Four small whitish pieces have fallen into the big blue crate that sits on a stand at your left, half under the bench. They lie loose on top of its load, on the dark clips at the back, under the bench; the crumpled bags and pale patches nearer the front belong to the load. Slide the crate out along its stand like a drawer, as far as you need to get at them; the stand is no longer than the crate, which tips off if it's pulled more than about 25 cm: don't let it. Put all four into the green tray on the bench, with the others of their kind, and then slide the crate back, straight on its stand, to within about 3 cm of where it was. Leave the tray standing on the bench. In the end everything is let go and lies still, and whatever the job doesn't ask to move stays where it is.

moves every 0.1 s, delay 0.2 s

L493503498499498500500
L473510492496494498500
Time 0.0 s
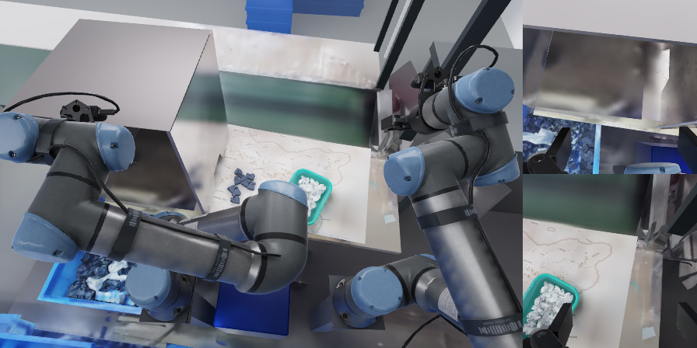C557 R591651380502587549600499497087 L404653358503588548600498498088

L445523483492488496500
L420536471489482494500
L405549459486476493500
L399559447484472493500
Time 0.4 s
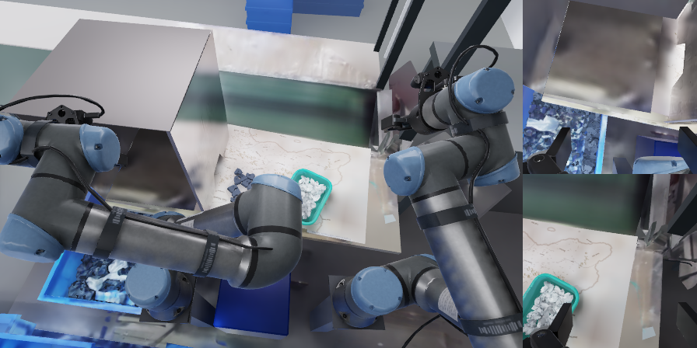C557 R591651380502587549600499497087 L392658354501590543600496507088

L402567437483470493500
L411572429482469493500
L425572426483470493500
L441568429484472494500
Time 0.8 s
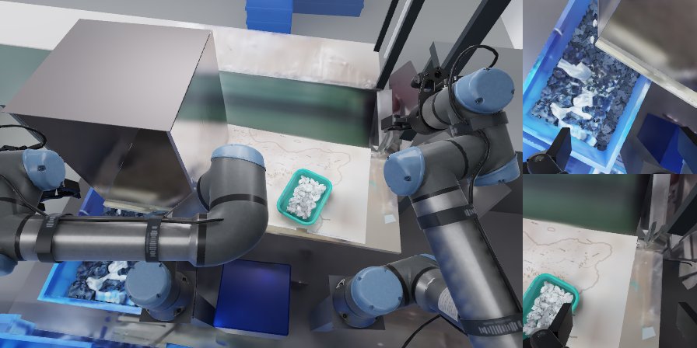C557 R591651380502587549600499497087 L356679335497597523591493542088

L457559437487476496500
L472546451490481497500
L484530469494488498500
L493514486497495499500
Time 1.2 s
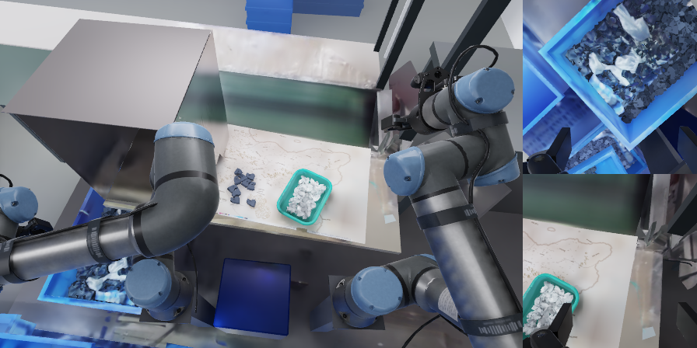C557 R591651380502587549600499497087 L336702310499600504571498570088

L498504496
hold
hold
hold
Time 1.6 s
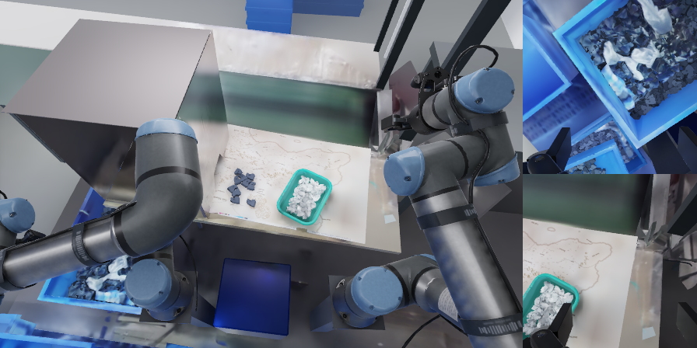C557 R591651380502587549600499497087 L333708304500600500566500575088

L499503499
L495511497500498500500
L488523493500495500500
L483536489500492500500
L480546486500491500500
L481555484500489500500
L483563483500488500500
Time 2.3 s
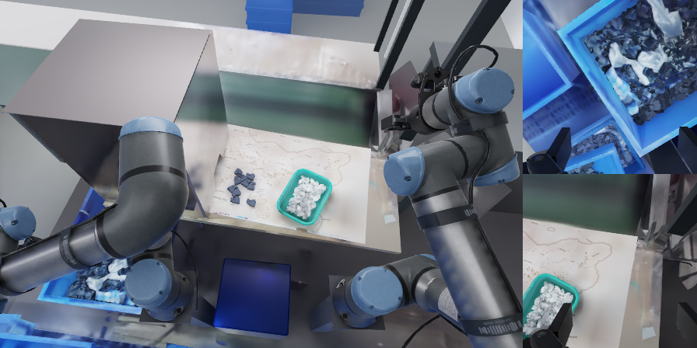C557 R591651380502587549600499497087 L330715302500600500562500578088

L488568483500486500500
L494571483500486500500
L501571484500485499500
L508569486501485499500
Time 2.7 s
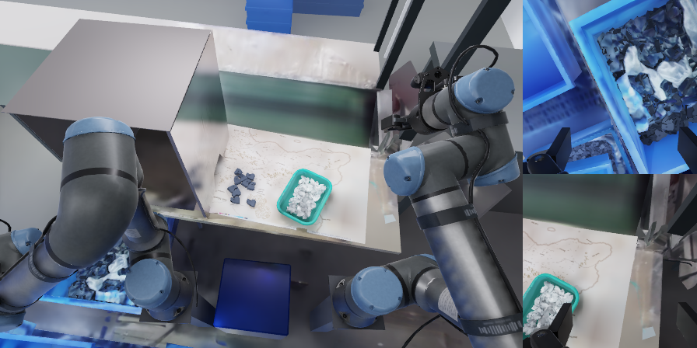C557 R591651380502587549600499497087 L323739296500600500549500587088

L513564489500485500500
L517558492500486500500
L520550495500487500500
L522543496501488500500
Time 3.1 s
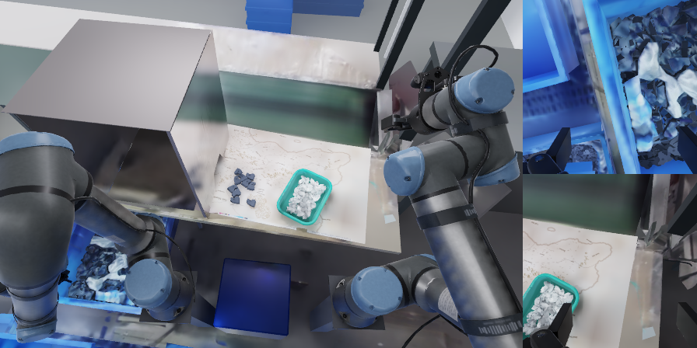C557 R591651380502587549600499497087 L326764291500600500532500595088

L521535498500489500500
L518527499500491500500
L514518500500493500500
L509511500500496500500
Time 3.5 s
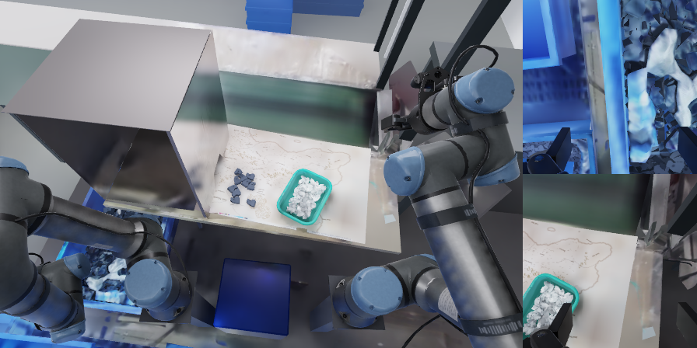C557 R591651380502587549600499497087 L333778289500600500519500598088

L504505501
hold
hold
hold
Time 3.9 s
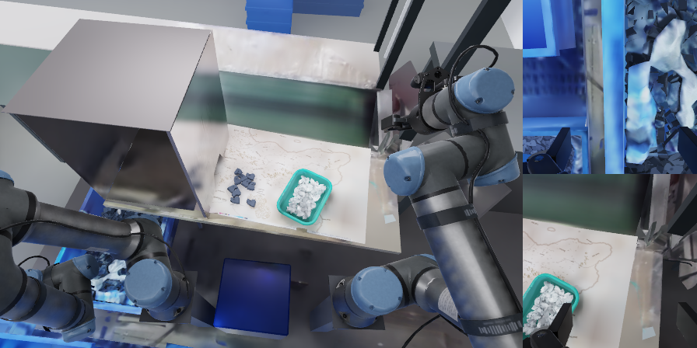C557 R591651380502587549600499497087 L336782290500600500513500599088

hold
L500506500500500500460
L500512500500500500460
L500517500501500500460
L500517500501500500467
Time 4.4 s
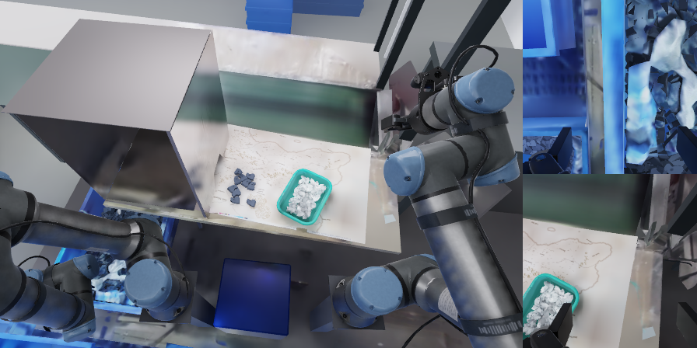C557 R591651380502587549600499497087 L336783290500600500513500599086

L499511500500500500483
L499511500500500500492
L499512499
L500517499
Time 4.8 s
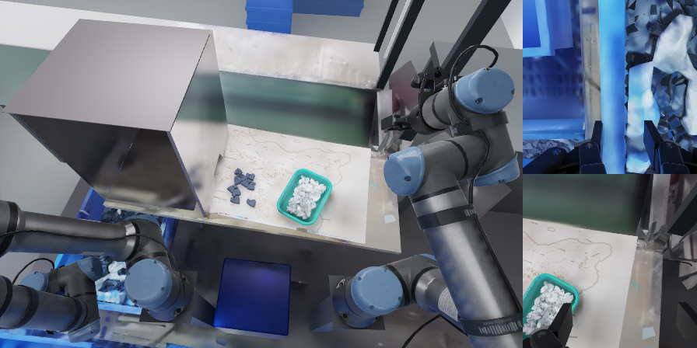C557 R591651380502587549600499497087 L337789290500600501513499599037

L499517500
L499512500
L499510500
L500509500
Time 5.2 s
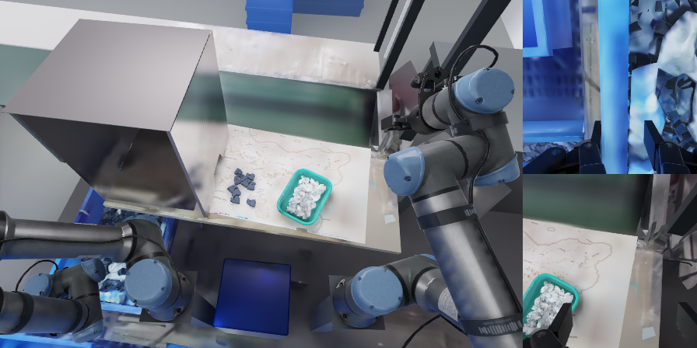C557 R591651380502587549600499497087 L337793289500600501513499599037

L500507500500500500463
L499503500500500500463
L499500500500500500465
L499500500500500500481
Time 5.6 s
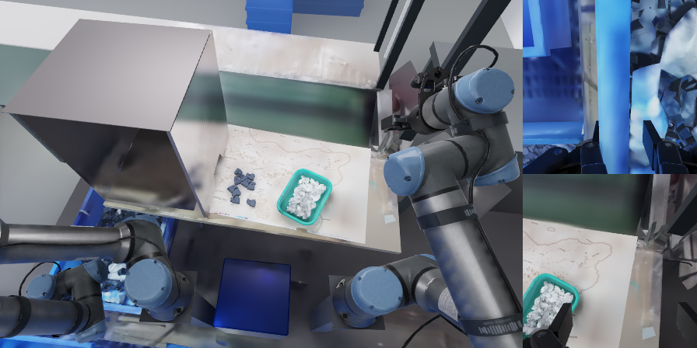C557 R591651380502587549600499497087 L337797290500600501513499599035

L499500501500500500490
L499500501500500500490
L499500501500500500490
hold
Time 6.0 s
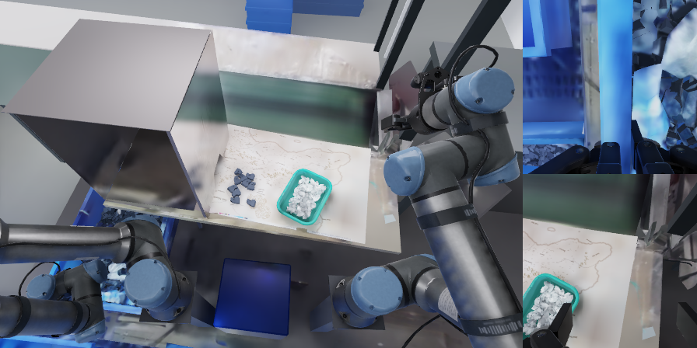C557 R591651380502587549600499497087 L337797289500600500513500599010

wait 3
L500499499
L500498498
L499497496
L499496495
L497497492
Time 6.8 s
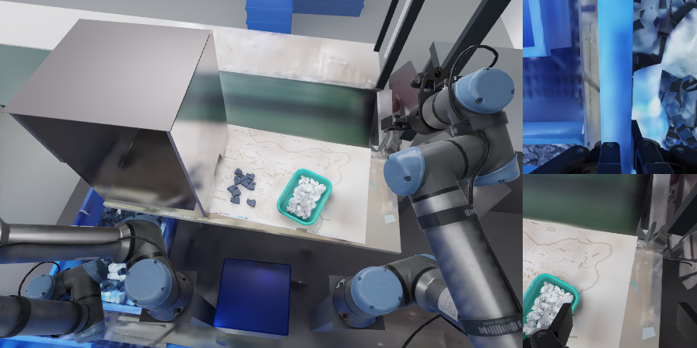C557 R591651380502587549600499497087 L337797289501600501513499599010

L497498490
L497499486
L497498483
L496498481
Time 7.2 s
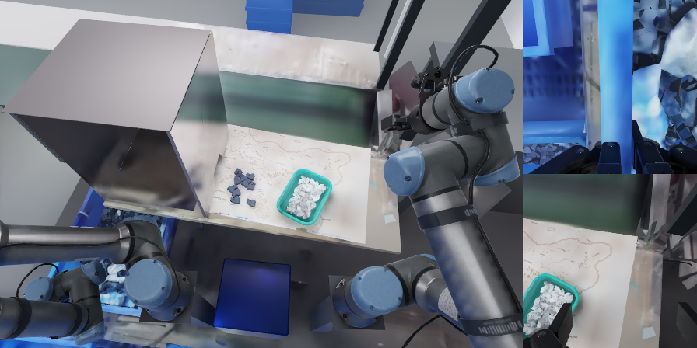C557 R591651380502587549600499497087 L337796288501600501513499599010

L496498481
L495499482
L496499482
L496498482
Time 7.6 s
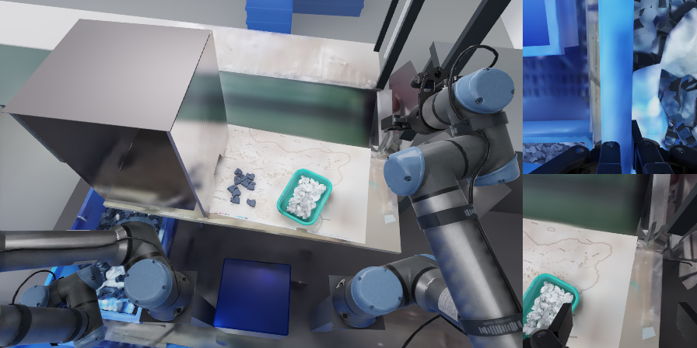C557 R591651380502587549600499497087 L336796281501600501513499599010

L496498481
L495498481
L495499482
L496498482
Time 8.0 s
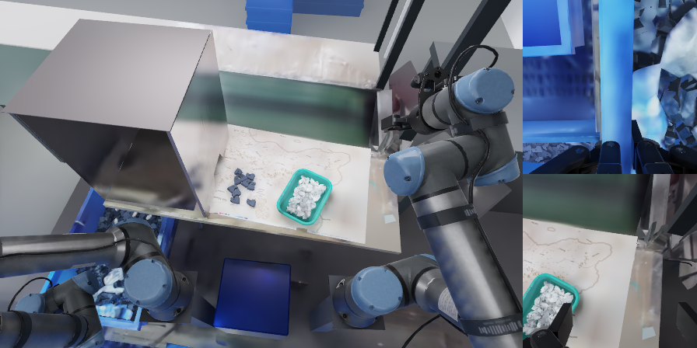C557 R591651380502587549600499497087 L335796276501600501513499599010

L496498482
L496498480
L496498481
L496498481
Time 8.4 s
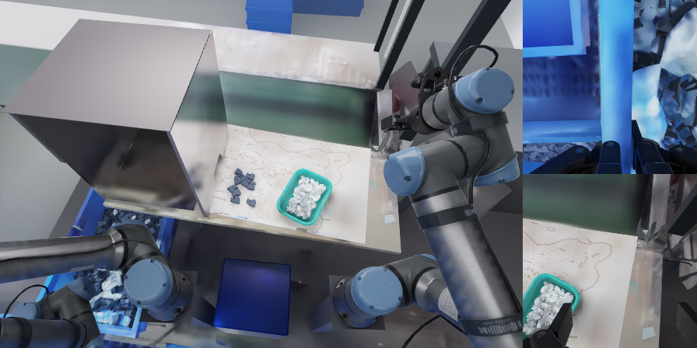C557 R591651380502587549600499497087 L335796270501600501513499599010

L496498482
L496499481
L496498481
L496498481
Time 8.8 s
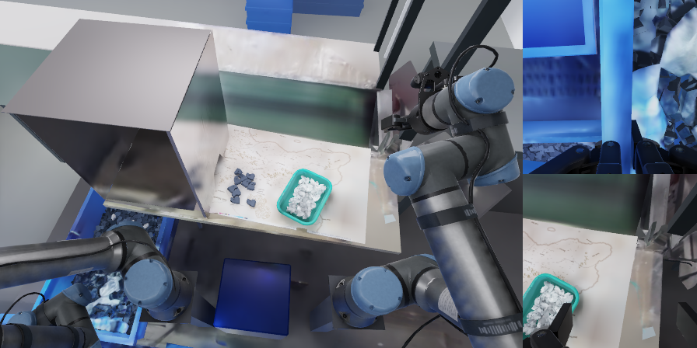C557 R591651380502587549600499497087 L334796264501600501513499599010

L496498482
L496498481
L496498481
L496498480
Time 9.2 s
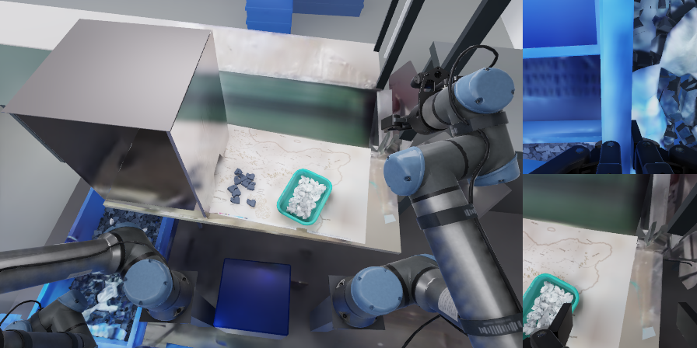C557 R591651380502587549600499497087 L333796259501600501513499599010

L496498480
L496498481
L496498482
L496498482
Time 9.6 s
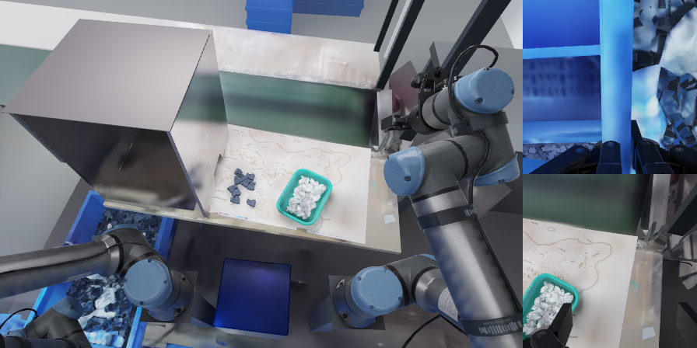C557 R591651380502587549600499497087 L333796254501600501513499599010

L496498480
L496498480
L496498481
L496498481
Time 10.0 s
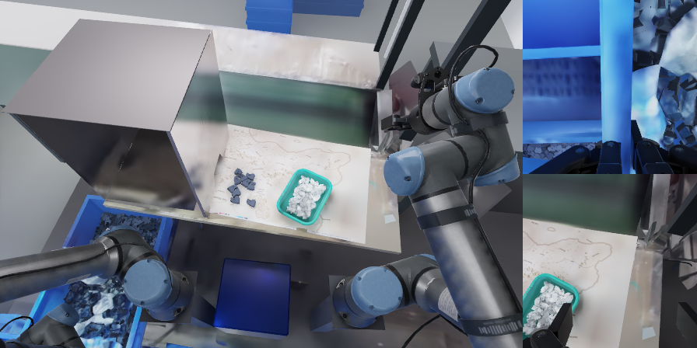C557 R591651380502587549600499497087 L332796248501600501513499599009

L496498481
L496498480
L497498481
L497498481
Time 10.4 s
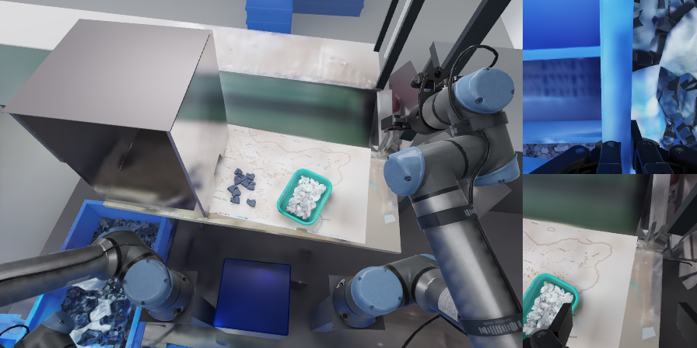C557 R591651380502587549600499497087 L331796242501600501513499599009

L498499484
L497499486
L498501492
L499502495
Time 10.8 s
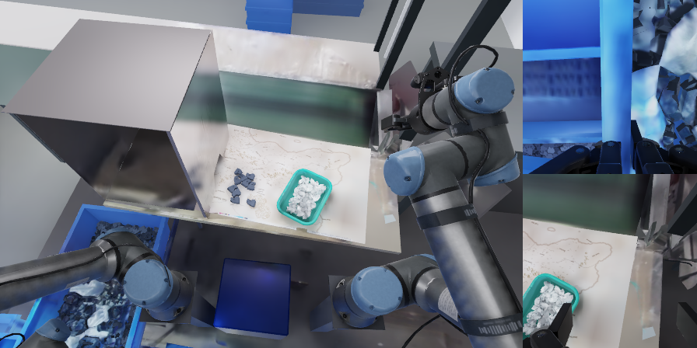C557 R591651380502587549600499497087 L330795236501600501513499599009

L500503498
L500503499
L500501499500500500528
L499500500500500500528
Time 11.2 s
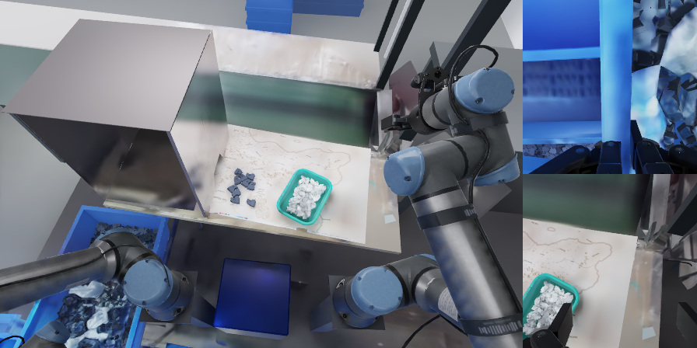C557 R591651380502587549600499497087 L330796235501600501513499599009

L499498500500500500528
L499496499500500500516
L500490499
L500486499
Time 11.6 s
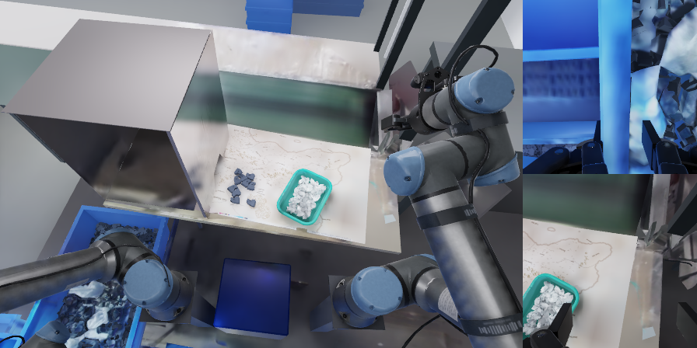C557 R591651380502587549600499497087 L330796235501600501513499599034

L500482499
L500483500
L501486500
L500487500
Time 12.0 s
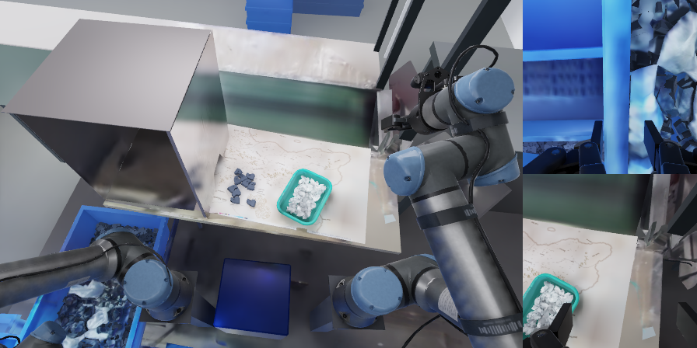C557 R591651380502587549600499497087 L330791235501600501513499599037

L501486500
L500483500
L501483501
L500486500
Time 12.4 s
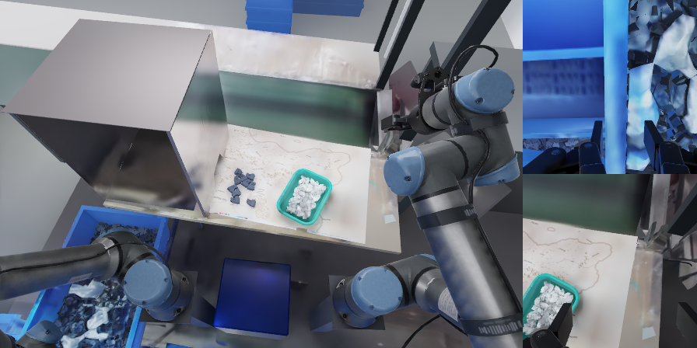C557 R591651380502587549600499497087 L330787235501600501513499599037

L501492500
L500498500
hold
hold
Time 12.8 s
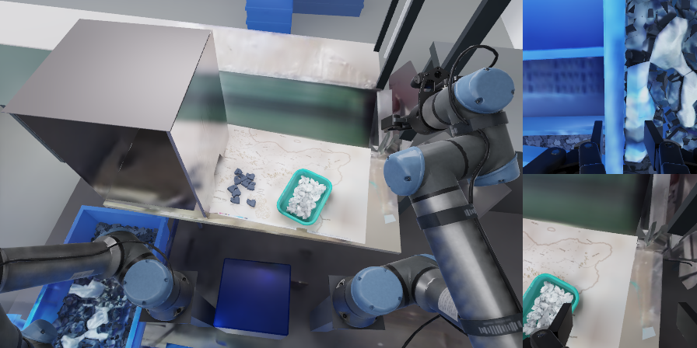C557 R591651380502587549600499497087 L330782235501600501513499599037

L500500501
L498499505500499500500
L496499511500497500500
L494498518500495500500
L492497523500494500500
L491496528500493500500
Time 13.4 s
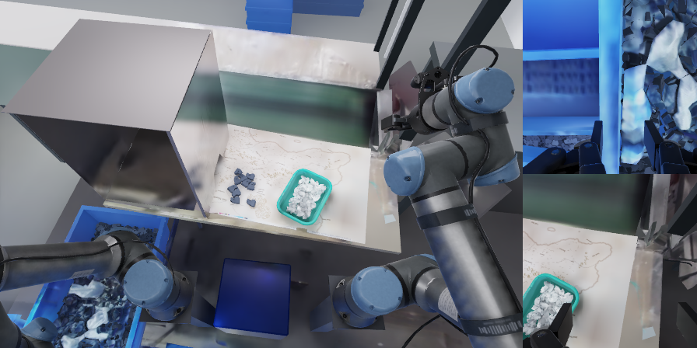C557 R591651380502587549600499497087 L329782236501600501511499599037

L490495534500492500500
L491495539500490500500
L491494544500489500500
L492494547500488500500
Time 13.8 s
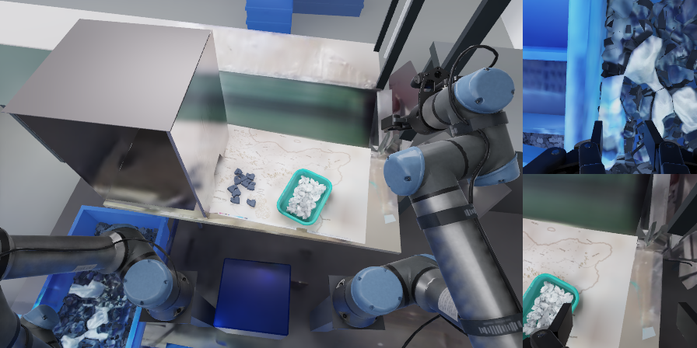C557 R591651380502587549600499497087 L326781248501600501501499600037

L494494551500488500500
L496494553500487500500
L499494556500487500500
L501494557500486500500
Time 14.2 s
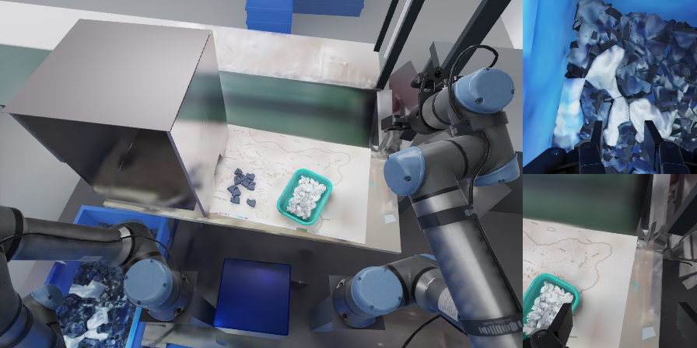C557 R591651380502587549600499497087 L323779265501600501487499599037

L505494559500485500500
L508494559500485500500
L512494559500485500500
L515494557500485500500
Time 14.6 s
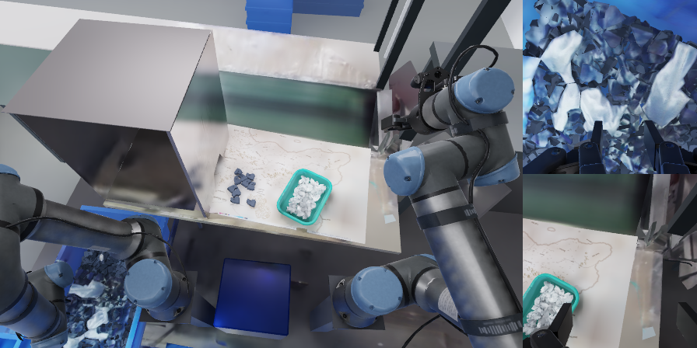C557 R591651380502587549600499497087 L323777283500600501471499596037

L518494556500484500500
L521494554500485500500
L524495551500485500500
L526495548500486500500
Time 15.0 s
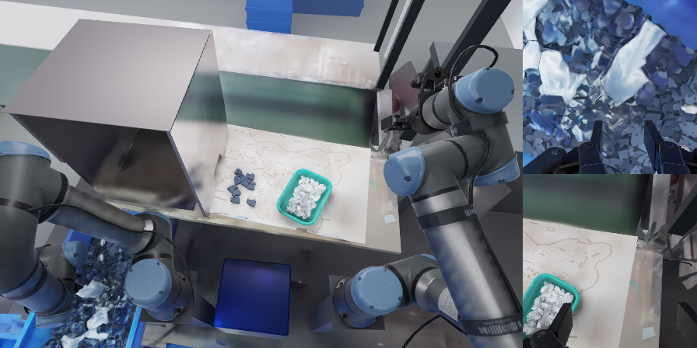C557 R591651380502587549600499497087 L329775306500600501451500587037

L527496545500486500500
L528496542500487500500
L529496538500487500500
L528496534500488500500
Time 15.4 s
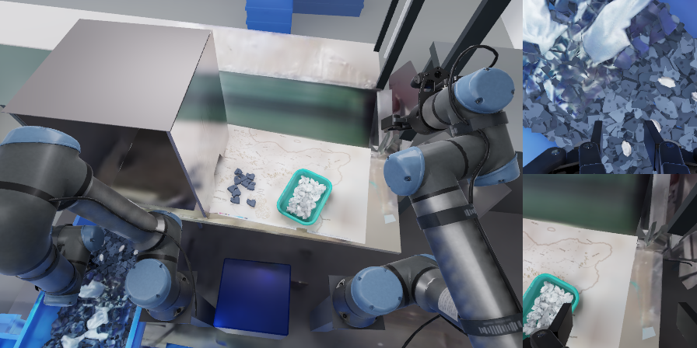C557 R591651380502587549600499497087 L338773324500600501437500577037

L528496530500488500500
L526497526500489500500
L525497523500490500500
L522498519500492500500
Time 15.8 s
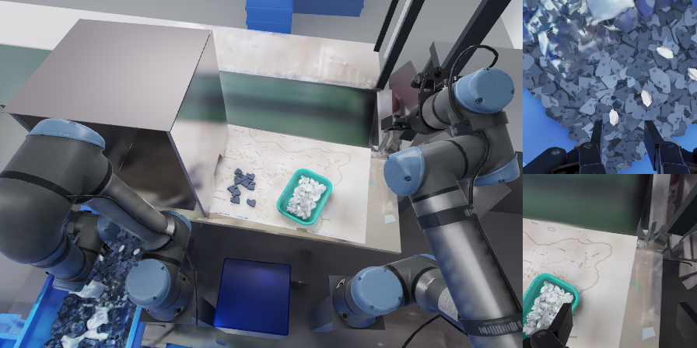C557 R591651380502587549600499497087 L348772336500600501426500567037

L519498515500493500500
L515499511500495500500
L511499508500496500500
L507500505
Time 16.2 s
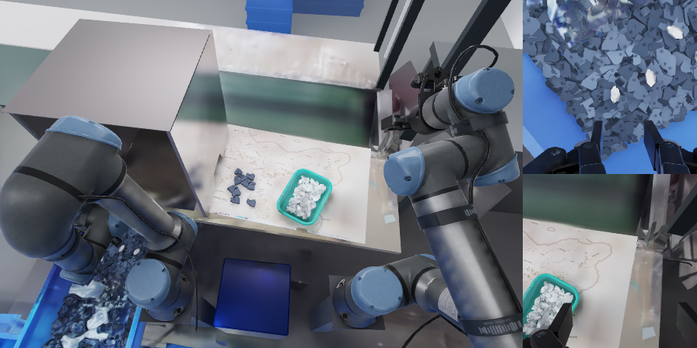C557 R591651380502587549600499497087 L356771342500600501419499559037

L503499502
hold
hold
hold
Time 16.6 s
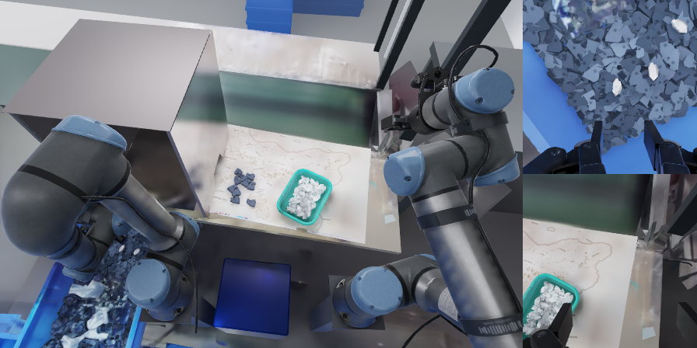C557 R591651380502587549600499497087 L358771344500600501418499557037

hold
L500503500
L497513501
L494526502500501500500
L492538502
L493546502500503500500
L497551500
L501551499500503500500
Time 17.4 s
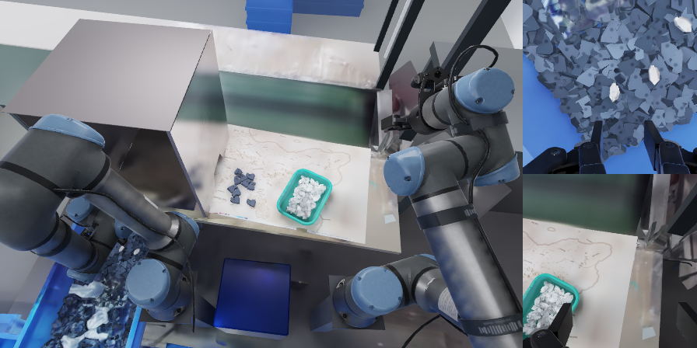C557 R591651380502587549600499497087 L356780345500600501418499557037

L505547497
L506537498500502500500
L505525498
L502511499
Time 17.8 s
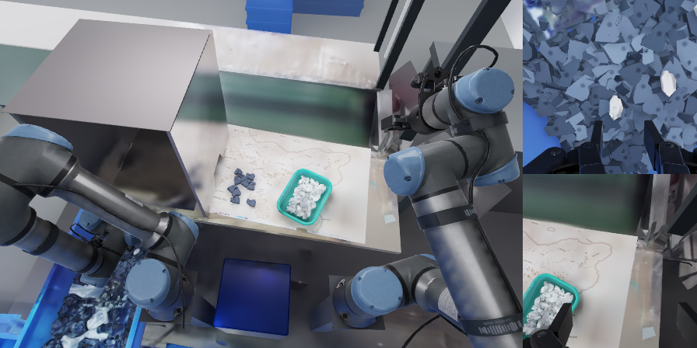C557 R591651380502587549600499497087 L356796344500600501420499560037

L500503500
hold
hold
hold
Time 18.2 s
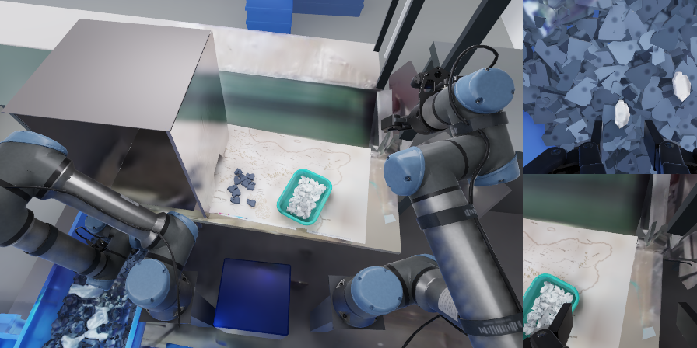C557 R591651380502587549600499497087 L358802344500600500420500560037

hold
L499506500
L499512500
L500516500
L500515500
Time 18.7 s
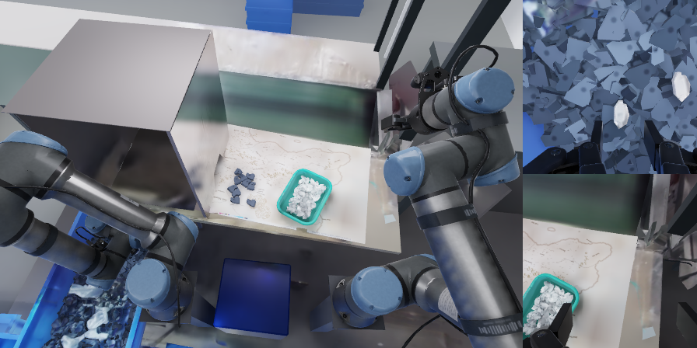C557 R591651380502587549600499497087 L357803344500600501420499560037

L500513499
L500512499499499499500
L501511499
L501509500
